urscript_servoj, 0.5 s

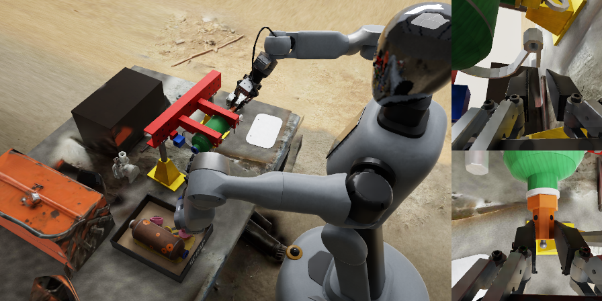R joints 4 28 -36 99 19 -25 -57, 540 -174 205, 33 48 -81, 94 -7 33, 20. L joints 147 67 -45 -83 -12 -19 -62, 579 53 124, 53 -83 -16, -27 2 -96, 21. Camera 40 778 1189, 32 -58 -75, -87 -49 1
servoj([0.0738, 0.4819, -0.6368, 1.7263, 0.3311, -0.4285, -0.9957]) # right
rq_move(204) # right
servoj([2.5594, 1.1646, -0.7832, -1.4466, -0.2171, -0.3319, -1.0863]) # left
rq_move(201) # left

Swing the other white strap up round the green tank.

servoj([0.0728, 0.4858, -0.6414, 1.7226, 0.3280, -0.4321, -0.9988]) # right
rq_move(255) # right
servoj([2.6237, 1.2394, -0.8409, -1.3452, -0.2694, -0.3159, -1.0628]) # left
rq_move(255) # left
